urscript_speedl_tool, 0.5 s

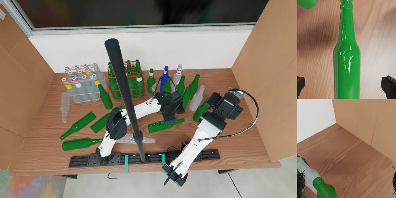R 372 603 383, 61 38 69, 75 0 -66, 91. L 125 844 424, 26 96 13, 24 7 -97, 90. Camera 1008, -1 84 55, 100 1 0

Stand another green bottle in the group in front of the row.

speedl(in_tool([0.000, -0.004, 0.000, 0.01, 0.00, 0.00]), a=5) # right
rq_move(4) # right
speedl(in_tool([-0.023, 0.019, 0.003, 0.01, -0.27, 0.01]), a=5) # left
rq_move(5) # left
